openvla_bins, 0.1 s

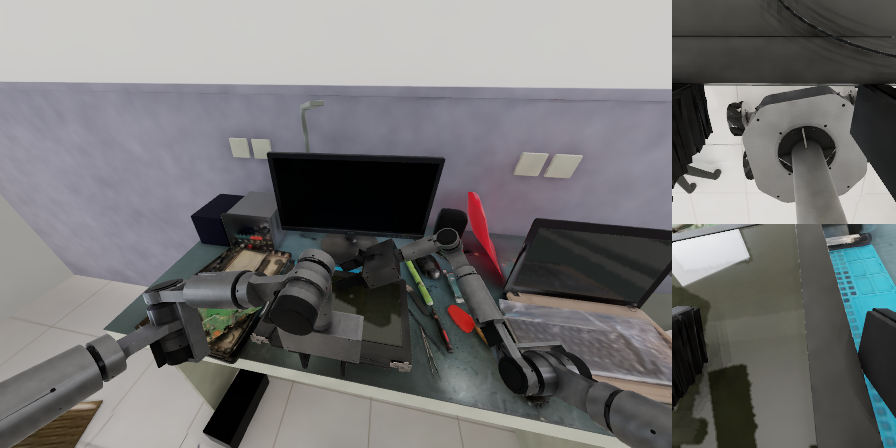R 22 150 664, -85 39 35, 19 -40 90, 72. L -24 294 484, 1 80 60, 98 10 -15, 71. Base. Camera 578, 0 -83 -56

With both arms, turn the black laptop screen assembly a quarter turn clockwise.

128 128 129 129 129 129 252 128 128 128 128 128 128 254 128 128 128
